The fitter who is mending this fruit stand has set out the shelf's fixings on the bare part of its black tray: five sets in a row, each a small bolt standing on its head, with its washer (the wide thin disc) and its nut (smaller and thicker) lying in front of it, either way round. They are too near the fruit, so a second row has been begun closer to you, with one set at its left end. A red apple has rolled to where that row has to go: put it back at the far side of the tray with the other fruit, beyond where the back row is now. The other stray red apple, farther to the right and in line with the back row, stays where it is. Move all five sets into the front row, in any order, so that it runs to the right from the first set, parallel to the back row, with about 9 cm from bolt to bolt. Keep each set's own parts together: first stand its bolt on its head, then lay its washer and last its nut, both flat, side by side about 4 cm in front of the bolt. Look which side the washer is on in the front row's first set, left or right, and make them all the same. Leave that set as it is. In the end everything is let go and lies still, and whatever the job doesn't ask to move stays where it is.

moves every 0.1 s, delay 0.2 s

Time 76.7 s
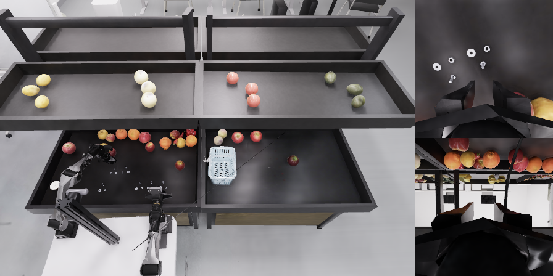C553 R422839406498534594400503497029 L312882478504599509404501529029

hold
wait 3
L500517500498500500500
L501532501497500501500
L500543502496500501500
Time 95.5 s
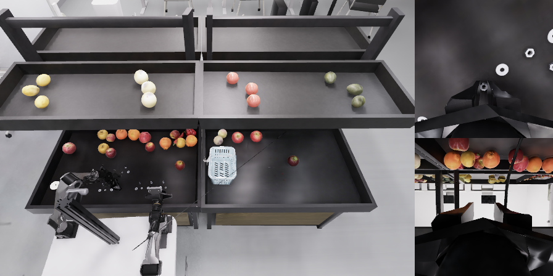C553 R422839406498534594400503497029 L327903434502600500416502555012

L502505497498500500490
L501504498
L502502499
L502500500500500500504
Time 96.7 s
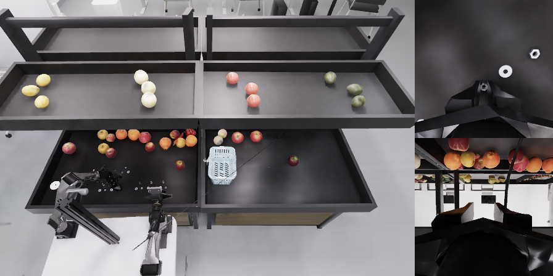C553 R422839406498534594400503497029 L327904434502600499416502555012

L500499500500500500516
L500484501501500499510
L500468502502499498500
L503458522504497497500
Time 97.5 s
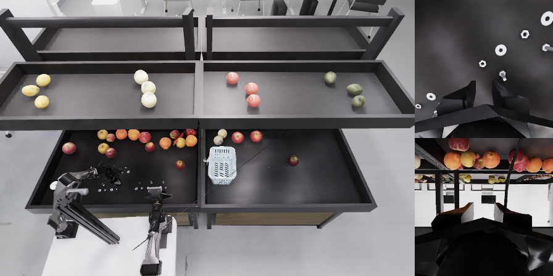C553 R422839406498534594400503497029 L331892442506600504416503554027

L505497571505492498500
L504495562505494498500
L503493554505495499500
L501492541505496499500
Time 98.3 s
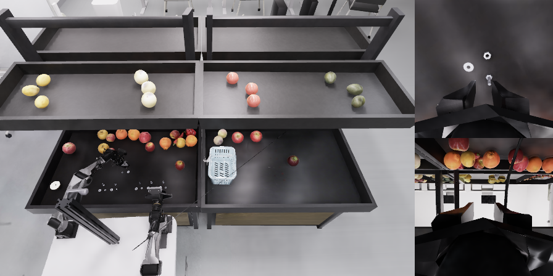C553 R422839406498534594400503497029 L335895478509599511410504543027

L497484510504499499500
L497484510504499499500
L497485509504499499500
L498486508504499499500
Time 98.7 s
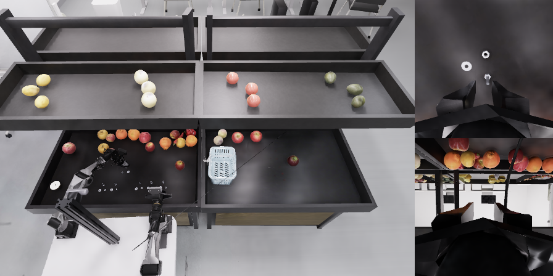C553 R422839406498534594400503497029 L335895478509599511410503543027

L499488506503499499500
L499492504
L499496503
hold
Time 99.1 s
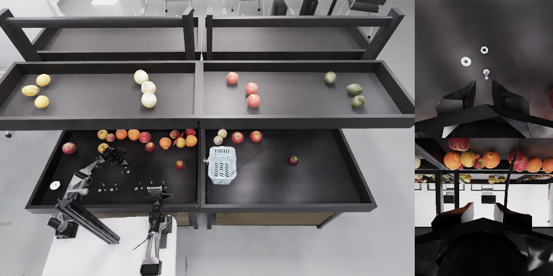C553 R422839406498534594400503497029 L335892480510599514410503543027

hold
hold
hold
hold
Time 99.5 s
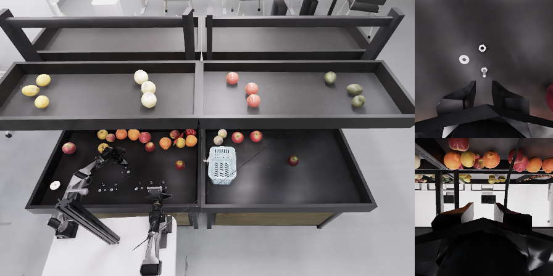C553 R422839406498534594400503497029 L334891480510598514409503542027

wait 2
L501512500499500501500
L501523500498500502500
L501529500497500502500
L501530499496501502500
L502524498496501502500
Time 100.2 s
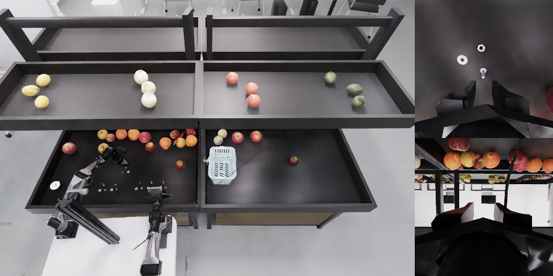C553 R422839406498534594400503497029 L334895481509599514409502542027

L501518497497501502500
L500511496
L501505497
L501502497
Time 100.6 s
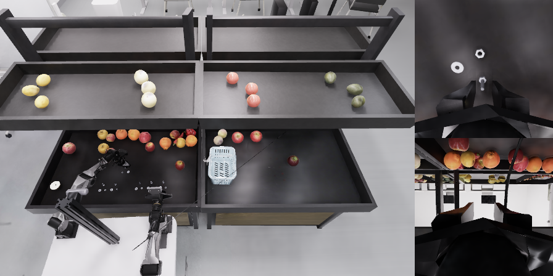C553 R422839406498534594400503497029 L334902481508599512409502542027

L501502497
L501503496
L501502496
L501502497
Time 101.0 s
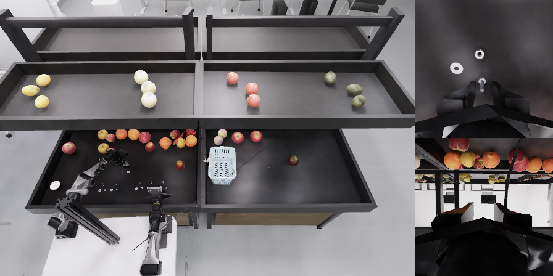C553 R422839406498534594400503497029 L334903481508599512409502542027

L501502497
L501501498
L502500499
hold
hold
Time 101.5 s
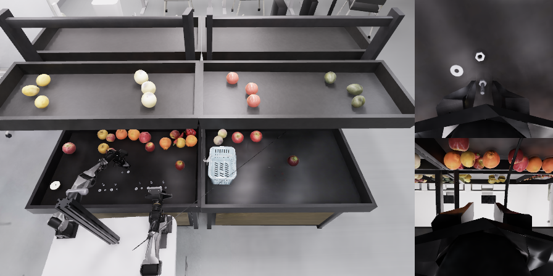C553 R422839406498534594400503497029 L334903481507599511409502542027

hold
hold
hold
L499500500500500500473
L500500500500500500473
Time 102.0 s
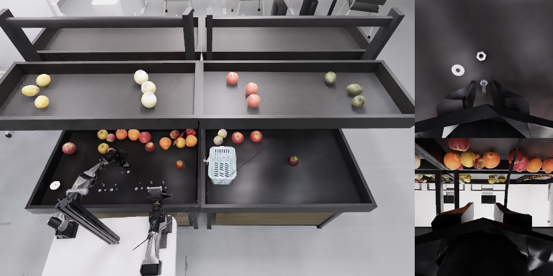C553 R422839406498534594400503497029 L334903481507599511409502542027

L499500500500500500487
hold
hold
hold
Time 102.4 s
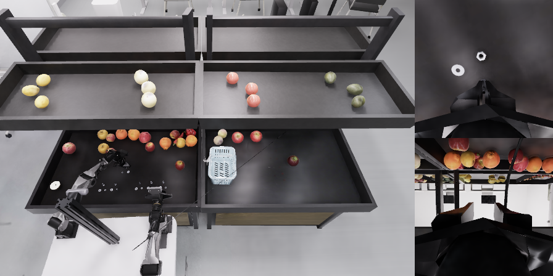C553 R422839406498534594400503497029 L334903481507599511409502542003

L502489492500501500498
L504477484500502500498
L512478462500506499498
L521483444502510498498
L525494434502512498498
L526502432502513498498
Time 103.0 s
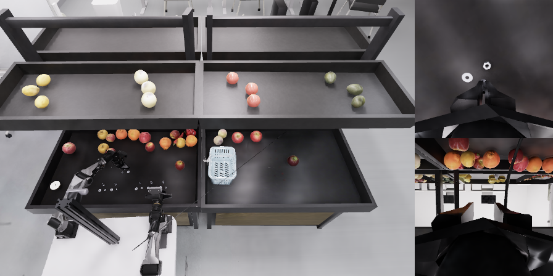C553 R422839406498534594400503497029 L334898472506599508411502545003

L522508442501511498498
L518512451501509498498
L512517470500505498498
L507521483
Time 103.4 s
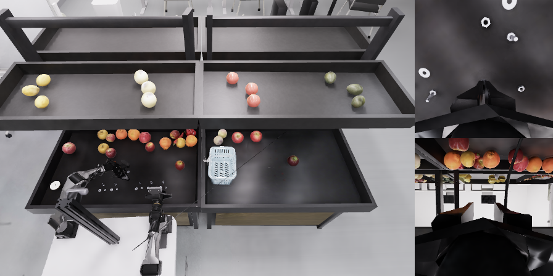C553 R422839406498534594400503497029 L342897450508599509419501559003

L504516494
L502513497
L501511496
L500511496
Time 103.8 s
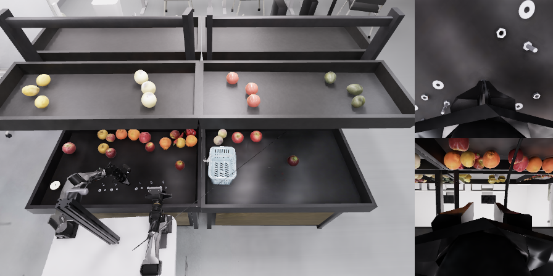C553 R422839406498534594400503497029 L344899445509599510421501562003

L500511495
L500511496
L500509496
L500505498
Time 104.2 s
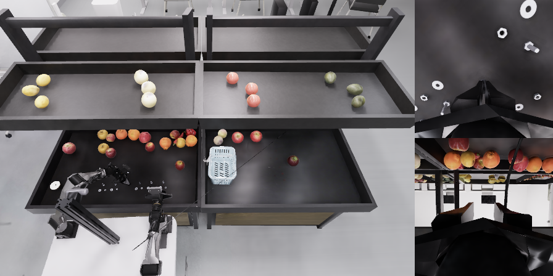C553 R422839406498534594400503497029 L344900445510599510421502561003

L500502499
hold
hold
L500500500500501500531
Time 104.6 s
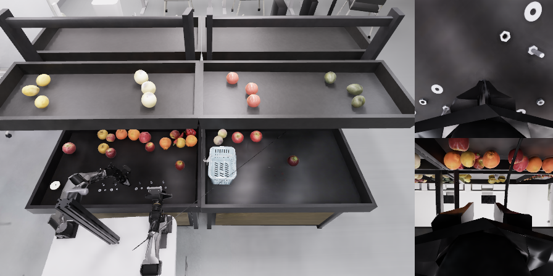C553 R422839406498534594400503497029 L344902444510599509421502561003

L500500500500501500531
L500487501500500500520
L500475502
L497471521499496501500
L496470542499493501500
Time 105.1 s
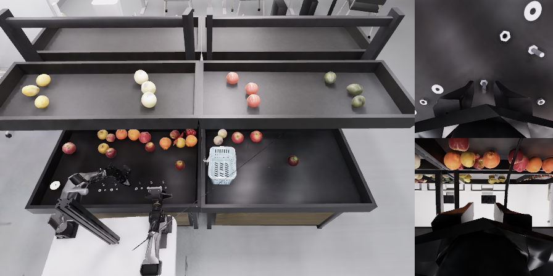C553 R422839406498534594400503497029 L344901444510599508421503561032

L493482555500491501500
L487497557499490501500
L486505548499491502500
L488505541499493502500
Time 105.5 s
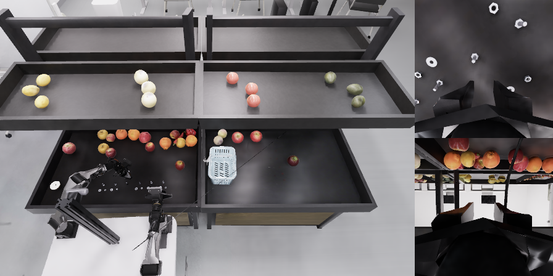C553 R422839406498534594400503497029 L346895456510599509418503557032

L490502531499494502500
L493499524500496502500
L493495514500497501500
L494492509
